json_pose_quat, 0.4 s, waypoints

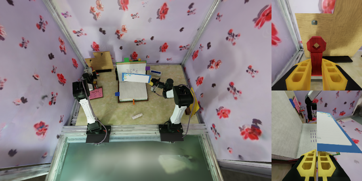R 389 -135 176, 42 91 2, 16 -9 98, 1. L 578 437 98, 98 7 -16, 8 -100 1, 20. Camera -167 -2 963, 50 -1 -86, -2 -100 0
{"right": {"position": [0.389, -0.135, 0.176], "rotation": [0.088, 0.212, 0.667, 0.709], "gripper": 0.001}, "left": {"position": [0.578, 0.437, 0.098], "rotation": [0.020, -0.761, -0.033, -0.647], "gripper": 0.020}}

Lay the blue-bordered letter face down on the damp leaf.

{"right": {"position": [0.395, -0.110, 0.135], "rotation": [0.100, 0.135, 0.714, 0.679], "gripper": 0.000}, "left": {"position": [0.579, 0.437, 0.104], "rotation": [0.022, -0.751, -0.033, -0.659], "gripper": 0.000}}
